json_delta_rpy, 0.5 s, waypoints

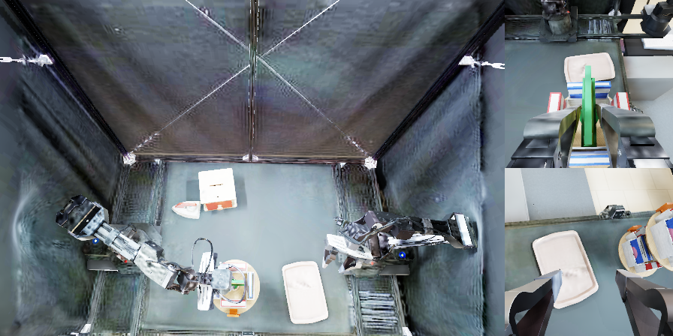R -103 -261 318, -48 38 -79, 23 93 30, 51. L -152 56 321, -1 -70 -71, -100 1 0, 15. Camera -224 9 1256, 44 -1 -90, 1 -100 2

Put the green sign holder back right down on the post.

{"right": {"position": {"x": 0.3, "y": -0.2, "z": 0.1}, "grip": 0.86}, "left": {"position": {"x": 0.8, "y": 0.6, "z": -24.8}, "rotation": {"roll": 1.1, "pitch": -0.5, "yaw": 0.4}, "grip": 0.00}}
